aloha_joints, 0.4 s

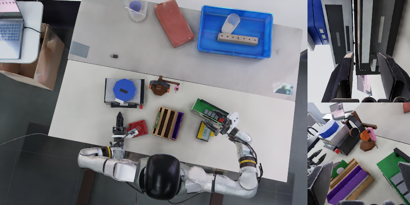R joints -59 -110 84 -12 110 -2 52, 267 -181 183, 51 81 -30, 65 -59 -49, 77. L joints -13 69 -75 -35 -8 61 74, 236 218 57, 99 12 -6, -6 -1 -100, 26. Camera 106 41 1333, 16 2 -99, 14 -99 0
[-0.229, 1.197, -1.305, -0.618, -0.131, 1.061, 1.298, 0.33, -1.033, -1.912, 1.468, -0.201, 1.913, -0.041, 0.907, 0.95]

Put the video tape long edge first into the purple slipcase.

[-0.279, 1.201, -1.307, -0.587, -0.126, 1.039, 1.244, 0.34, -1.033, -1.912, 1.468, -0.201, 1.913, -0.041, 0.907, 0.97]
